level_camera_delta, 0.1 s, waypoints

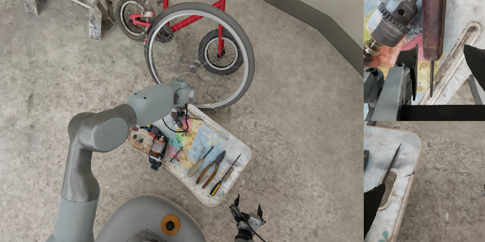R 294 939 -129, 35 59 73, 90 0 -43, 92. L 7 1012 282, 6 100 -1, 20 -1 98, 43. Camera 1080, 0 97 23, 100 0 0

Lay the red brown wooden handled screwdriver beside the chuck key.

R500500500500500500501 L505540495499500500499
